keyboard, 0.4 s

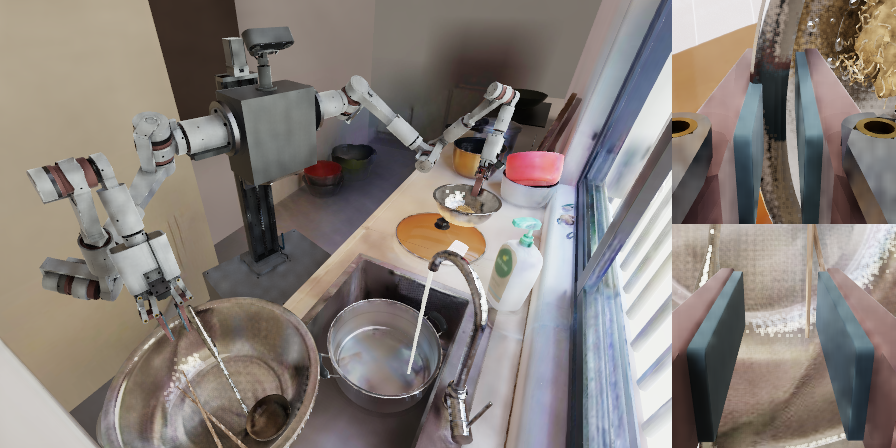R -304 518 404, 17 97 -18, -74 1 -67, 25. L 478 539 982, -28 89 -37, -56 -46 -68, 9. Camera 713, 0 56 83, 100 0 0

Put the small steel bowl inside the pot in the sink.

L> a150 f63 s189 i4 q2 j1 x9
